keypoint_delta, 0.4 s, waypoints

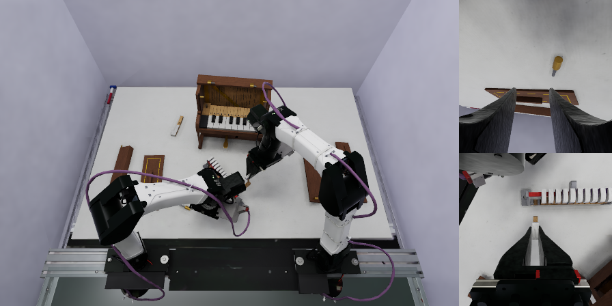R 84 826 411, -14 98 -14, -57 3 82, 9. L -97 903 350, -14 96 24, -35 18 -92, 34. Camera 971, 1 86 51, 100 -1 0

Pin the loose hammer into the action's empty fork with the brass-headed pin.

R504490495501502517510501502 L496515499467490475475505484
